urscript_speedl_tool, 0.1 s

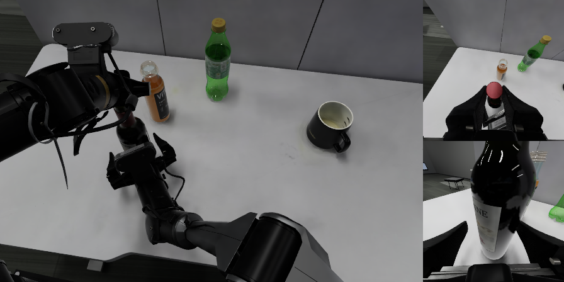R -176 619 341, -43 25 86, 89 -2 45, 98. L -169 414 352, -4 72 69, 100 2 4, 29. Camera 689, 0 86 50, 100 0 0

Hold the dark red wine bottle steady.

speedl(in_tool([0.009, 0.007, -0.070, -0.01, -0.05, 0.04]), a=5) # right
rq_move(0) # right
speedl(in_tool([0.000, 0.000, 0.000, 0.00, 0.00, 0.00]), a=5) # left
rq_move(255) # left
